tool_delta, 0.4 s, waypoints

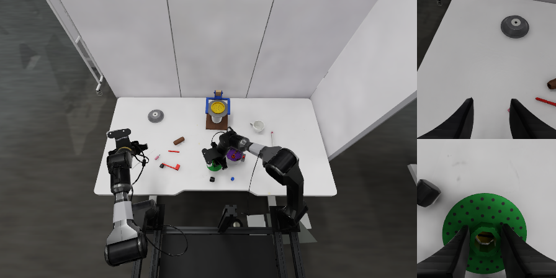R 36 988 400, -25 96 -11, -38 0 92, 28. L -316 797 396, -16 75 64, 97 1 24, 32. Camera 1043, 1 88 47, 100 -1 0

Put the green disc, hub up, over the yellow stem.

R495500515499500499473 L500500500500500500501
